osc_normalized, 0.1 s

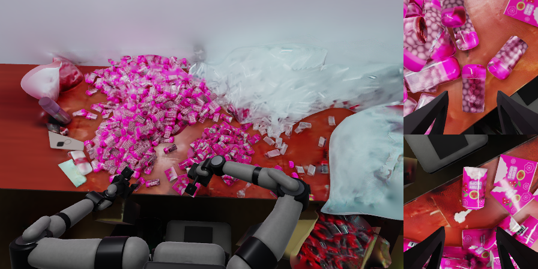R 327 -4 112, -14 12 -98, 45 89 4, 55. L 313 324 80, 47 -33 -81, -58 -82 0, 51. Camera 68 -37 1138, 44 2 -90, 4 -100 -1

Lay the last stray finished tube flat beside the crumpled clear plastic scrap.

[-0.043, 0.036, 0.005, -0.002, 0.014, 0.016, -0.23, 0.000, 0.000, 0.000, 0.000, 0.000, 0.000, -0.17]
